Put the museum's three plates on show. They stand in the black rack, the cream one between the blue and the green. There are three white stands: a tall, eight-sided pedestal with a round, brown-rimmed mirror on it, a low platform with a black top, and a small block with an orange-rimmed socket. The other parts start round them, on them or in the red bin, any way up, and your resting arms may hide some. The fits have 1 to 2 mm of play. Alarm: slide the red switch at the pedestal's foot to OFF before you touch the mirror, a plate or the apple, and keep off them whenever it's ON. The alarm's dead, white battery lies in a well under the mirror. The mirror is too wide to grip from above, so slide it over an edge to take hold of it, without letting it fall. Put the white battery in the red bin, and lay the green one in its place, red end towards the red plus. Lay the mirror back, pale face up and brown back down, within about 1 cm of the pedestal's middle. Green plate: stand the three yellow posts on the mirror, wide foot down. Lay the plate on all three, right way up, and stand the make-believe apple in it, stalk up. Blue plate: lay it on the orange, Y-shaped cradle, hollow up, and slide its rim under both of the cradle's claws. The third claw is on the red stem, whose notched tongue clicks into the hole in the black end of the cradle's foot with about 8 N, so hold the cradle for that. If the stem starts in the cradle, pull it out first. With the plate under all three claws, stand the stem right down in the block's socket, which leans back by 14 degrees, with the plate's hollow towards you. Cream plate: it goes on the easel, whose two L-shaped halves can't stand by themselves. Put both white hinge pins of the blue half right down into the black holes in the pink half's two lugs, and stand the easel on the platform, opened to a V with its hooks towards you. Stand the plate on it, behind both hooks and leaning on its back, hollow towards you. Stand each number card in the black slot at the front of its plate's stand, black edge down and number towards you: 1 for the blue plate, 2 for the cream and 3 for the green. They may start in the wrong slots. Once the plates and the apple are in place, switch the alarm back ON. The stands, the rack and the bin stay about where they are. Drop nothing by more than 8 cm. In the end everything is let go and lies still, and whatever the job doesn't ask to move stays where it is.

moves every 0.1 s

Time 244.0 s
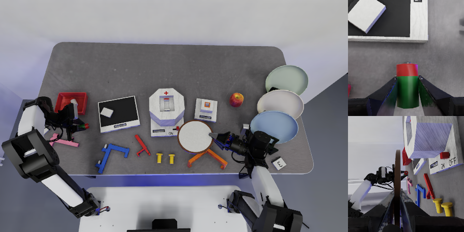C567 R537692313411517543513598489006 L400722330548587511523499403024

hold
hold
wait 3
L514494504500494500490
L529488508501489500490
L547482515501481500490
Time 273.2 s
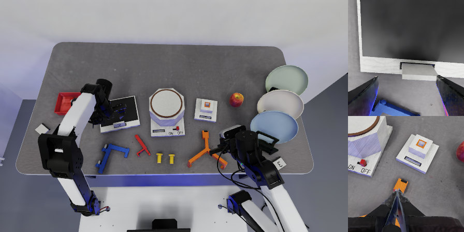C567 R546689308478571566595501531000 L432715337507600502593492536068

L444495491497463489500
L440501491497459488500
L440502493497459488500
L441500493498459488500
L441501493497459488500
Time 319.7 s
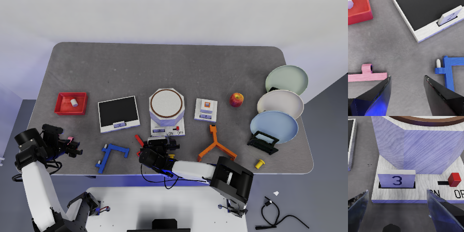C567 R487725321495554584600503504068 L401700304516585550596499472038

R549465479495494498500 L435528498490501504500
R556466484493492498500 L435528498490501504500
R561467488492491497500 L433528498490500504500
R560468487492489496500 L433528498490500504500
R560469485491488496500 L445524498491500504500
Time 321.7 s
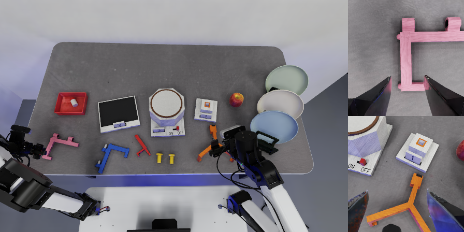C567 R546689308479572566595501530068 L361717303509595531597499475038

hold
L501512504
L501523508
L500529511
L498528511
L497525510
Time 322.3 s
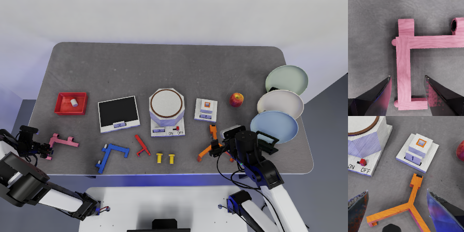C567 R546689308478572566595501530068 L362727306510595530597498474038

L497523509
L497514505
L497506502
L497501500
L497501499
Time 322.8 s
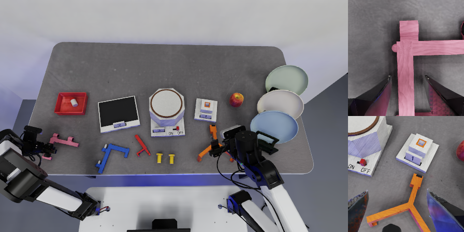C567 R546689308478572566595501530068 L362732308510595531597499474038

L498501499
L498501499
L498501499
hold
hold
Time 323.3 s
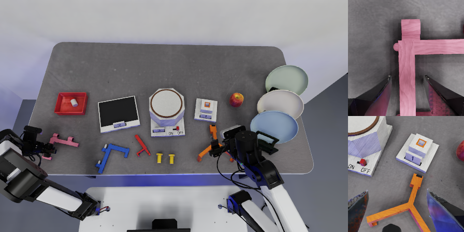C567 R546689308478572566595501530068 L362732308509595531597499475038

L500500500499499501461
L500500500500500501461
L500500500500500500476
L500499500500500500483
L500489500500500500483
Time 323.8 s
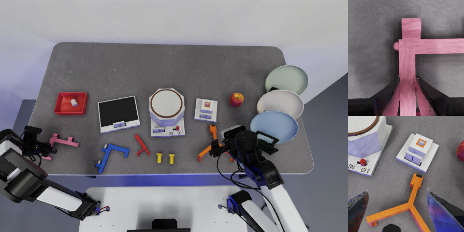C567 R546689308478572566595501530068 L362732308508595530597499475017

L500478500500500500483
L500472500
L501473500
L502484499
L502493499
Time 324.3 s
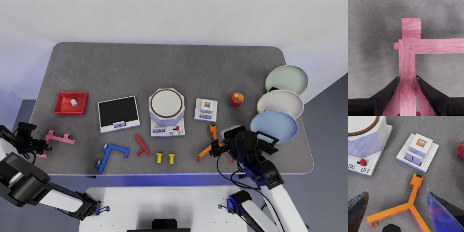C567 R546689308478572566595501530068 L362723308508595530597500475017

L501498499
hold
hold
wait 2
R484493506499506510460 L517495501499499497490
R468486511498512520460 L535491502498498495490
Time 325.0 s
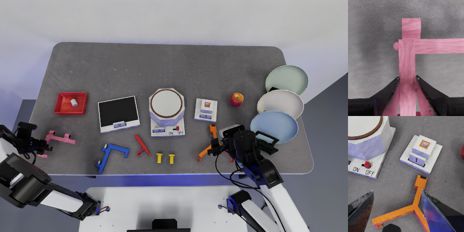C567 R542688309475571566596507528046 L365721308509595530597498476017

R454478517497520532466 L557487503496497491490
R449475520496526538485 L568486502495495488490
R445473522496528541495 L573484502494494487490
R446472522496528542500 L574484502494493486490
R455475519497525536500 L573484501494493486490
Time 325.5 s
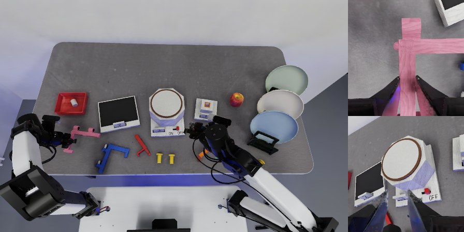C567 R513674318462558572580560494022 L396713311523594524596481480017

R464479517497521531500 L573484501494492486490
R482489510498514518500 L573483502494492486490
R495496505499507508500 L573483502493492487490
R502500502500503501500 L573483502493493487490
R502501501 L571482503494492487490
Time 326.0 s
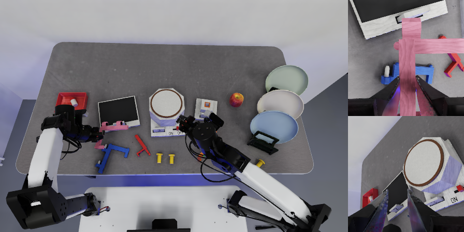C567 R505668321460552576564575482022 L430705313540590518592461490017

R502501501 L571481504494492487490
R502502501 L571480505494492487490
R501502501 L571480506495492487490
L571481506494492487490
L571481507494492488490
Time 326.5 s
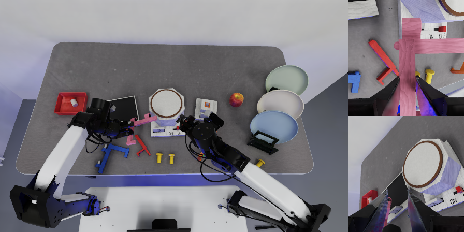C567 R506669322461552576564575482022 L463696316556582514583444501017

L571480508494493488490
L559483507496493490490
L547487506497494491490
L525493506498496495490
L510497506500497498490
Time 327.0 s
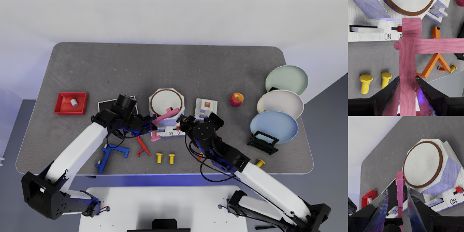C567 R506669322461552576564575482022 L485691318565575513574434510017

L502499504
L501500504
L500500504
L500500503
L500500502
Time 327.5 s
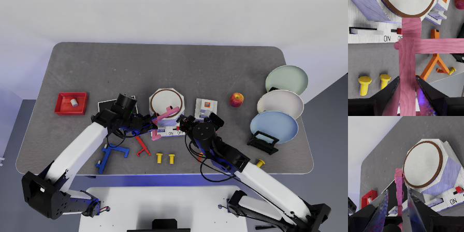C567 R506669322461552576564575482022 L485691318565575514574434510017

hold
hold
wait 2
R496505508
R492509516501500499500
R489511521
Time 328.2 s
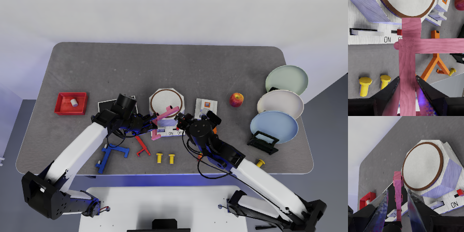C567 R504671326463552577565574481022 L485691319565575515574434510017

R488511521
R490509519
R490508517
R493503510
R496499504
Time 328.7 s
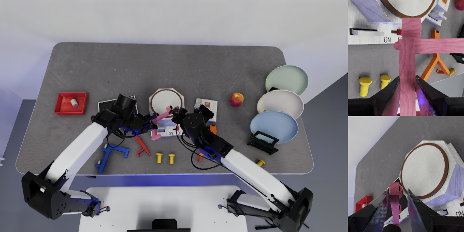C567 R501677332463553576565573481022 L485691319565575515574434510017

R498496501
R498497501
R499497500
R499498500
hold
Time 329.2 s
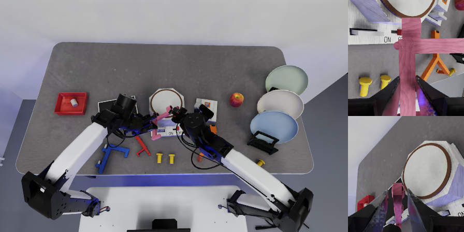C567 R500676333462552576565574482022 L485691319565575515574434510017

R500499500501500500477
R500499500501500500477
R500500500500500500489
R500501500500500500491
R500501500500500500491
R500500500500500500491
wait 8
R515494496 L500500500500500500521
R529488492 L500500500500500500521
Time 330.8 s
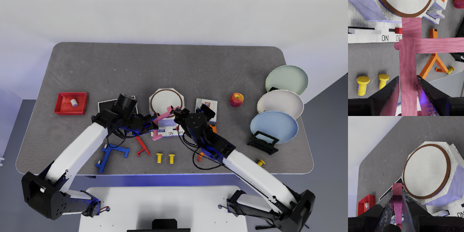C567 R503674332460551576564575483010 L486690318566573514573432509028

R548481488 L499501501500500501517
R560478486 L494504504500498503500
R573477488501505495491 L481498502499497505500
R582477492502510493490 L465495501498494509500
R581477500504515491490 L448506499497483520500
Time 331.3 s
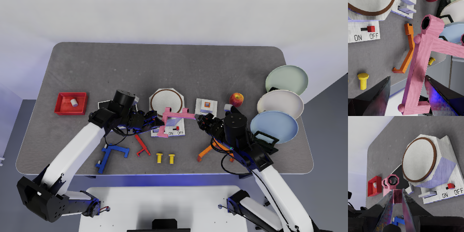C567 R525664323453552571562577485010 L485682318570569515570428505039

R575476507507518490490 L439521496495474528500
R524490495501501497490 L467519490500474523500
R504501495498497499490 L477525491503470522500
R498500498 L477533494504467525500
R499498499 L477532496505465524500
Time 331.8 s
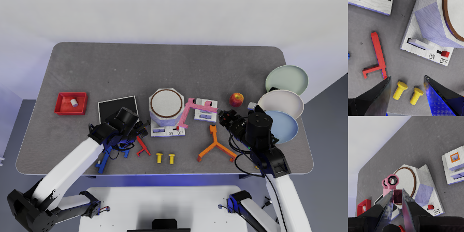C567 R537660325462552577565574482010 L470695313522591536583463541038

R500497499 L476531496505464524500
R500497499 L475533494505464525500
L474532492505464526500
L473532491505465526500
L474531490505465525500
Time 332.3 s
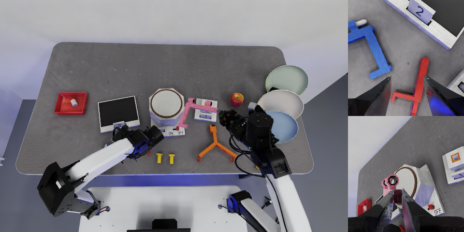C567 R537660324462551577565574483010 L460712309463585537561492579038

L474530489506465525500
L477524489505470522500
L481519490504475519500
L489508493503485511500
L494502495501493505500
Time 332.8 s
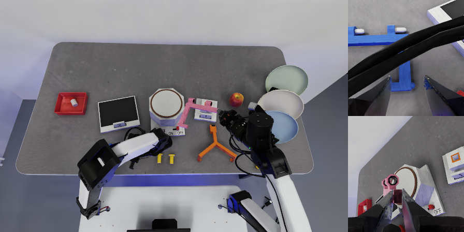C567 R537660324462551577565574483010 L454723307430568521529500596038

L497497497
L498498497
L498499497
L498499497
L498499497
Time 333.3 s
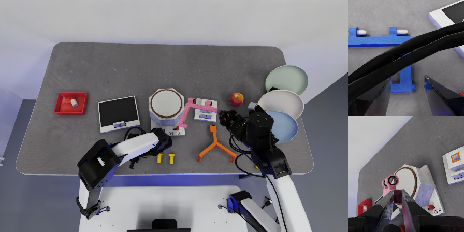C567 R537659324462551577565574483010 L453722307429568521528500596038

L499500498
hold
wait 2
L491509501
L482517504
L479520508501500500500
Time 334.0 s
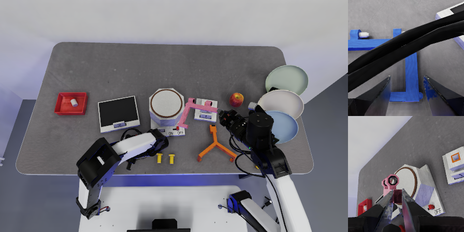C567 R537659324462551577565574483010 L448726306428567518527503596038

L481519511
L484517510502502500500
L485516510
L492509507
L498503505
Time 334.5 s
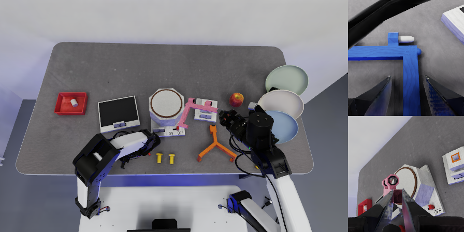C567 R537659324462551577565574483010 L441733308428567518526502596038

L500500504
L501500503
L501500502
L501500502
hold
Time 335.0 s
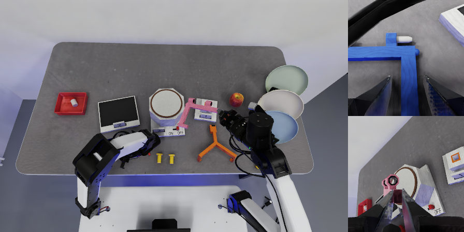C567 R537659324462551577565574483010 L441733309428567519527501596038

hold
L500500501501500499461
L500500500500500499461
L500500499500500499476
L500500499500500500483
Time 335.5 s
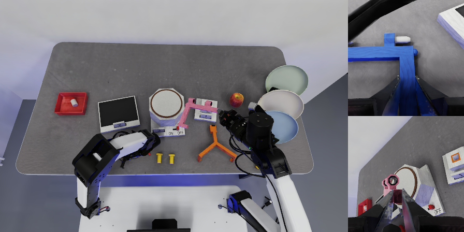C567 R537659324462551577565574483010 L441733309428567521528500596017

L500490499500499500483
L500479499500499500483
L499472500
L498472499
L498483499
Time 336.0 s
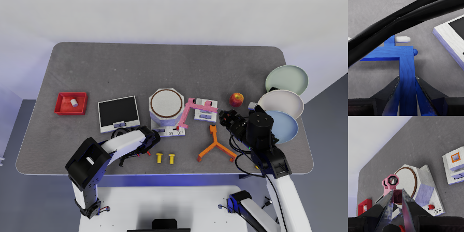C567 R537659324462551577565574483010 L441724309429567520527500596017

L498493499
L499498499
hold
hold
hold
hold
